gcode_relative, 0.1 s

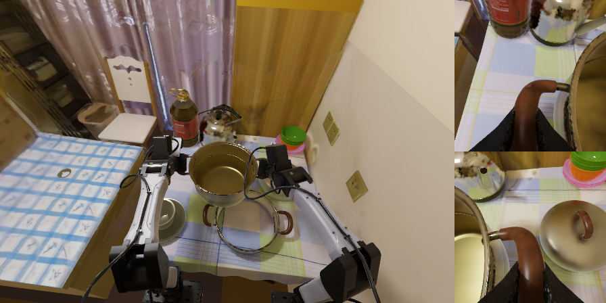R 421 -83 265, 75 7 -65, -1 -99 -11, 17. L 406 281 268, 75 0 -66, 4 -100 4, 17. Camera -99 53 870, 69 4 -72, 9 -100 3

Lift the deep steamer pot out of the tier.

T1 G91 G1 X8.0 Y8.6 Z-2.8 A-0.1 B0.4 C0.0 S0.0
T2 G91 G1 X7.6 Y8.7 Z-0.8 A0.1 B0.1 C0.0 S0.4
